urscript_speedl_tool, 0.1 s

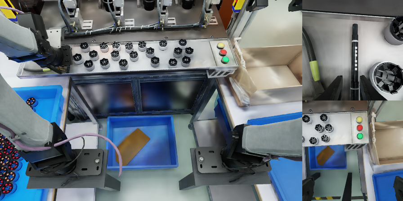R 266 247 374, -2 89 46, 100 1 2, 90. L -321 526 467, -7 81 59, 99 -1 13, 19. Camera 557, 1 88 48, 100 -1 0

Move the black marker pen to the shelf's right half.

speedl(in_tool([0.000, 0.000, 0.000, 0.00, 0.00, 0.00]), a=5) # right
rq_move(0) # right
speedl(in_tool([-0.029, -0.001, 0.041, 0.01, 0.01, -0.02]), a=5) # left
rq_move(204) # left
